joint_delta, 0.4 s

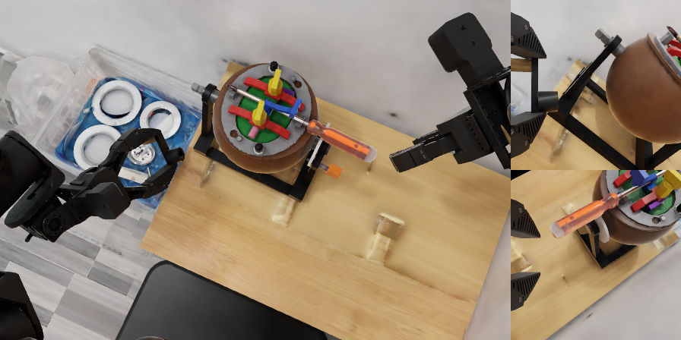R joints -146 -19 150 -89 -112 50 44, 467 -142 237, -7 24 -97, 82 -55 -19, 43. L joints 49 144 -27 -139 44 -31 73, 346 250 74, 84 -25 -48, -52 -63 -58, 67. Camera 211 -4 884, 21 9 -97, 42 -91 0

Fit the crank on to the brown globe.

R500500500500500500500501 L442492425538369589524459
